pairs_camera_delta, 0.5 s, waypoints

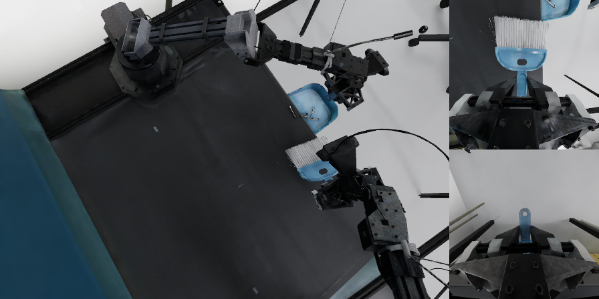R 368 -183 890, 10 11 99, 53 84 -15, 22. L 282 94 691, -1 4 100, 91 -41 2, 24. Camera 792, 0 -18 -98

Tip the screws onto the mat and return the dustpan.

R: position x=-1 y=+9 z=-8 rotation rx=+0.1 ry=+0.3 rz=+1.4 grip=-22 | L: position x=-2 y=+6 z=-1 rotation rx=+0.0 ry=+0.2 rz=+1.0 grip=-24
